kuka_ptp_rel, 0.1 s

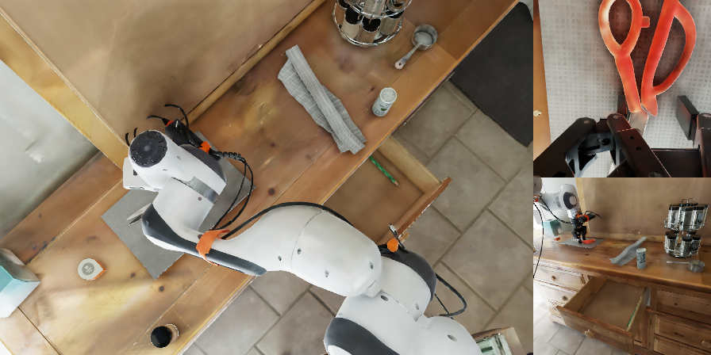R joints 15 53 24 -68 -22 115 -78, 652 389 18, -1 -1 -100, -87 -49 1, 47. Camera 356 275 1160, 23 -8 -97, -31 -95 0

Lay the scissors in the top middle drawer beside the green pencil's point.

PTP_REL {A1 -0.06, A2 -0.07, A3 0.05, A4 -0.11, A5 -0.01, A6 0.03, A7 -0.17}
GRIP(6.3)
